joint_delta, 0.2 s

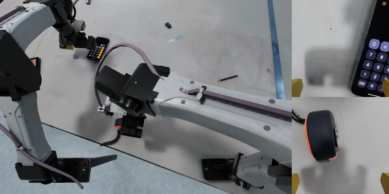R joints 62 109 90 -63 -2 -19, 179 38 111, 2 14 -99, 99 -16 0, 93. L joints -1 140 123 -59 -2 1, 533 308 48, 25 4 -97, -3 -100 -4, 94. Camera 69 2 561, 37 -1 -93, -1 -100 1

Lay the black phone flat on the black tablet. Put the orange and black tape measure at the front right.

R514514525493485461501 L475500527490536540500
